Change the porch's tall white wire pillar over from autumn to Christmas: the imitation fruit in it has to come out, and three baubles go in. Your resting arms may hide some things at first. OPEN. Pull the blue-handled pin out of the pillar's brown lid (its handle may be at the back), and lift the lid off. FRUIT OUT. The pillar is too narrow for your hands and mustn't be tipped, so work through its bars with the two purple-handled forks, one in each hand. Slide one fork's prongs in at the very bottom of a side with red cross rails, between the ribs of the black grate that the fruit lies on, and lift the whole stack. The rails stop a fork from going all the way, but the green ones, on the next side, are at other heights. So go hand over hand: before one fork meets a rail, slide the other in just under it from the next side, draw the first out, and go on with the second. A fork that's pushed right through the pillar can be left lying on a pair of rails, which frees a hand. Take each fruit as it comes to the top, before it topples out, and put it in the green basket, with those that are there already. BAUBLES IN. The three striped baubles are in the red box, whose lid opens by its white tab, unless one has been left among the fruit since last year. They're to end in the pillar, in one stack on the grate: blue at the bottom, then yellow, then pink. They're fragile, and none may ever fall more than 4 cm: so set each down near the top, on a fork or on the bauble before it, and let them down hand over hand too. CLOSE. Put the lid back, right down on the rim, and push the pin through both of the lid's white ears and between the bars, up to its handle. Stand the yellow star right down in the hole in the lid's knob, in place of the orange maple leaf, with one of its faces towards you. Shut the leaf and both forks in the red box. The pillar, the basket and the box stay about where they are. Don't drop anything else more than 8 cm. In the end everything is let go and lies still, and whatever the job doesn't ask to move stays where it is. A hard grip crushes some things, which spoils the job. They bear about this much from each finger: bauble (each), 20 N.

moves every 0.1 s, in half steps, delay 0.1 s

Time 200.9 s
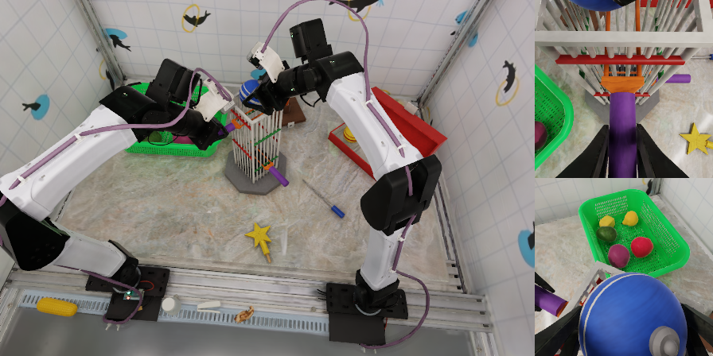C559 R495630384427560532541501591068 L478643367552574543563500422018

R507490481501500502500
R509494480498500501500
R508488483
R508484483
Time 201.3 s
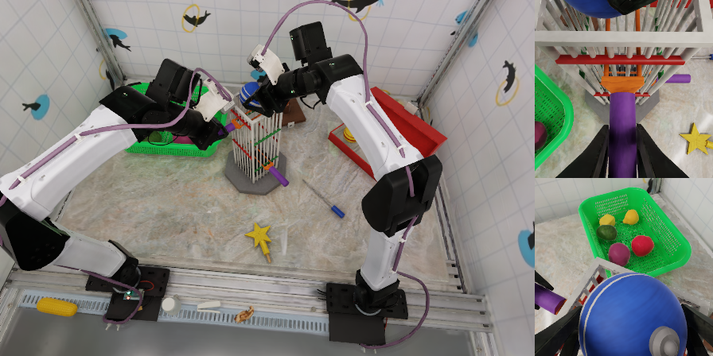C559 R495632384427560532541501591068 L478643367552574543563500422018

R508482483
R508482483
R508482483
R507484484
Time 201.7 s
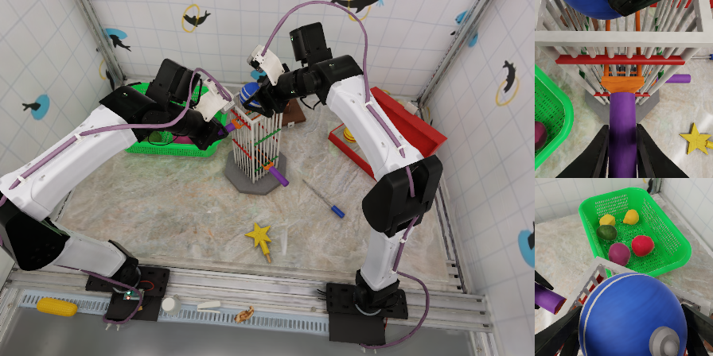C559 R495632384427560532541501591068 L478643367552574543563500422018

R508484486
R505486490
R503494493
R502502496
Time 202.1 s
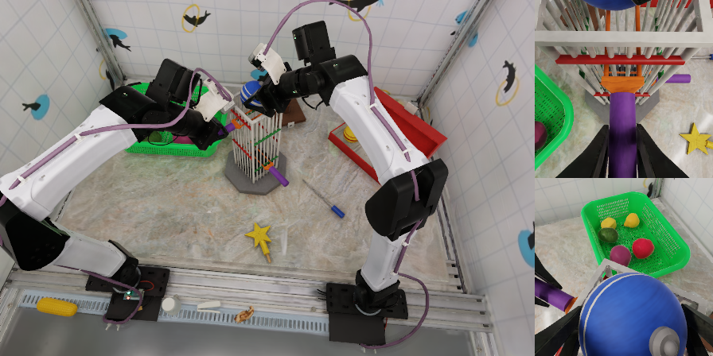C559 R496629382426558533540500591068 L478643367552574543563500422018

R502506499
R502506499
R502506499
R502506499
R502506499
R500506500
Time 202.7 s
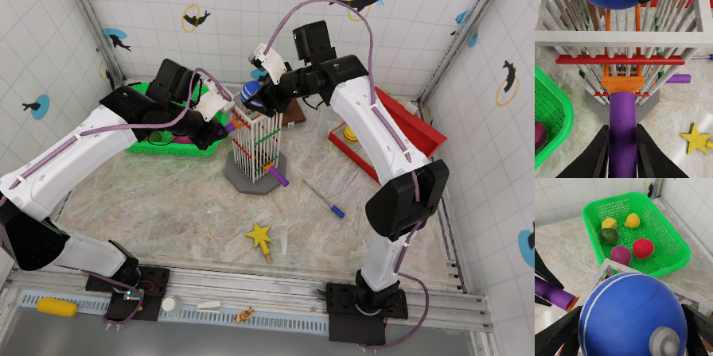C559 R496629382426558533540500592068 L478643367552574543563500422018

R500504500
hold
hold
R499502503499500498513
R499502503500500500513
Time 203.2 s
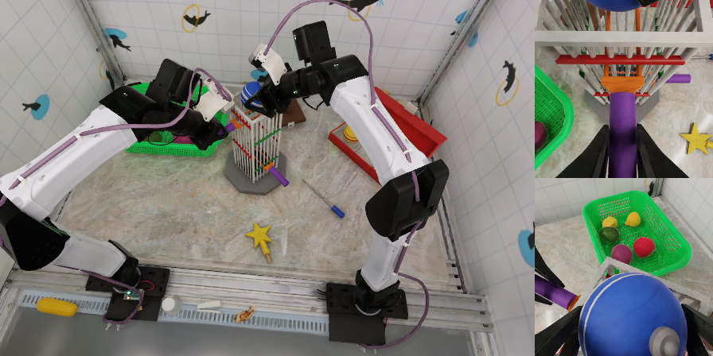C559 R496629382426559532540500592070 L478643367552574543563500422018

R499502503500500500507
hold
hold
hold
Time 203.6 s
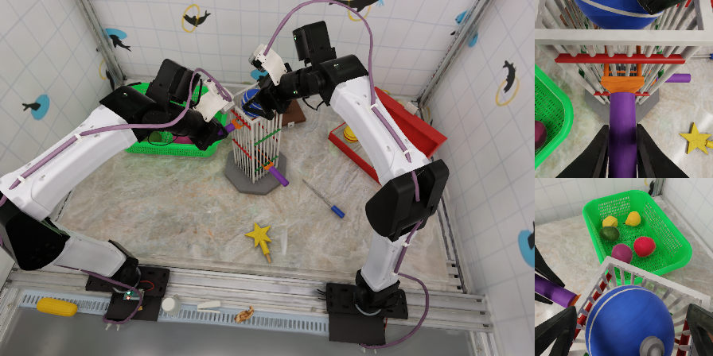C559 R496630381426559532540501591080 L478643367552574542563500422018

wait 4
R511488488493500497500
R525476475488498496500
R533458474489502497500
R540458482489506497500
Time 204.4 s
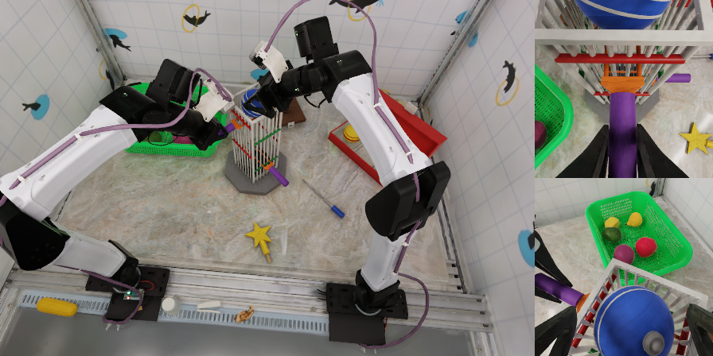C559 R497625380426559532540502592080 L478643367552574542563500422018

R546472490488512496500 L504506507503500498490
R546478495488516496500 L506514510507500496490
R546488497485518495500 L507524512507500496490
R547494499483522496500 L507520512508500495490
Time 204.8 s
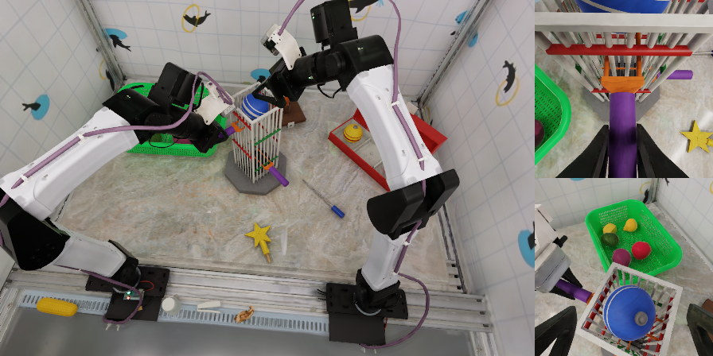C559 R503616378426558534544502590080 L477647367551576541563499422018

R557494504483528496500 L510512512512500493490
R565496506481534496500 L510510512514500491490
R581490513482544495500 L505514508510500494490
R591484516485552495500 L500512504508500495490
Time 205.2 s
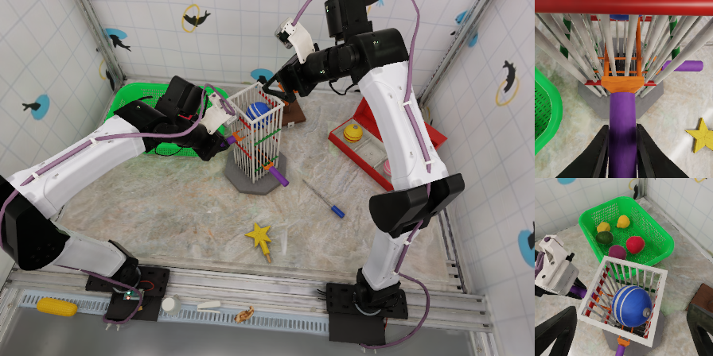C559 R509613378430560538553508584080 L477655367550577539563499422018

R598494524487558494500 L501496506510500494490
R601500526490560495500 L504482507512500493490
R600506524494562494500 L507470507511500491490
R600514524496562493500 L507468507511500491490
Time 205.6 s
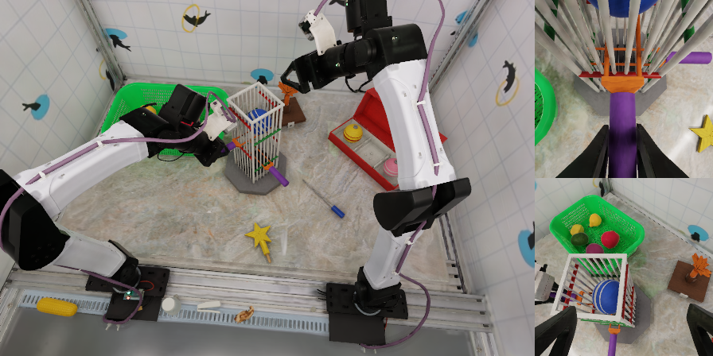C559 R521613382441564549572514568080 L477660366549578539563499423018

R596526532499562494496 L504470507511500491490
R593532543502562492500 L504470507512500493490
R571520538506548494500 L505472504510500494490
R568518540507548493500 L504480502507500496490
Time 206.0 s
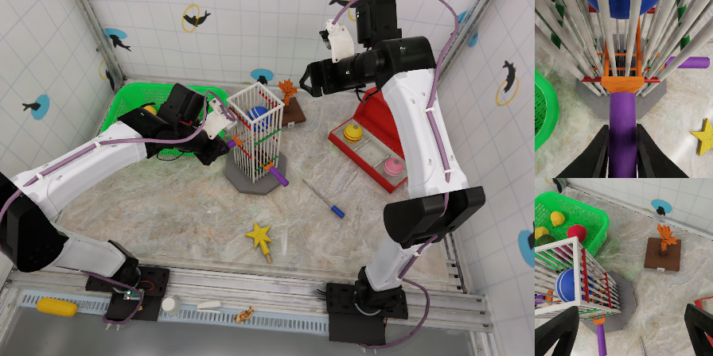C559 R532619383455569556586516549077 L477658367550577540563499423018

R570520541508550495500 L500492504
R565514532508544495500
R568522533507546493500
R570528536509546492500
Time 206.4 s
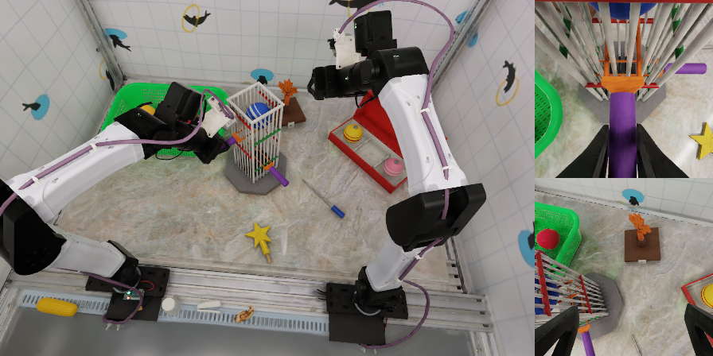C559 R539628388468573561594516530077 L478656367552574542563500423018

R563528533509544492500
R566534534507546493500
R568534537509548492500
R566532534509544492500
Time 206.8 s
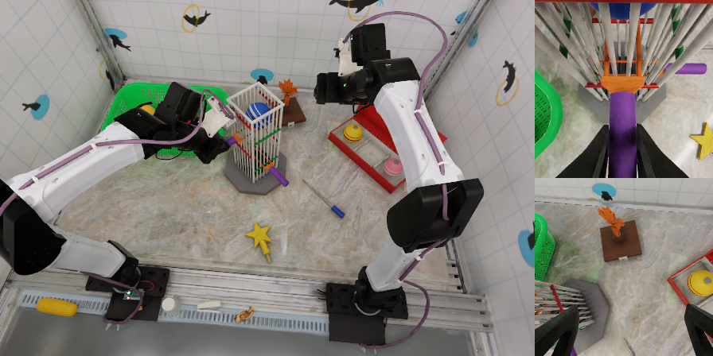C559 R544635391479575562598514516077 L478656367552574542563500423018

R569540535506546491500
R571548538506548491500
R566550537504546491500
R568566537499546491500
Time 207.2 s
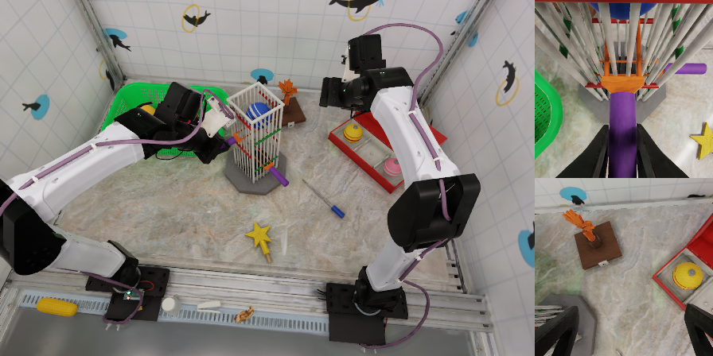C559 R550643394492576564599513496077 L478656367552574542563500423018

R569576539498548489500
R567576536496546490500
R568580533495546489500
R570578532495546489500
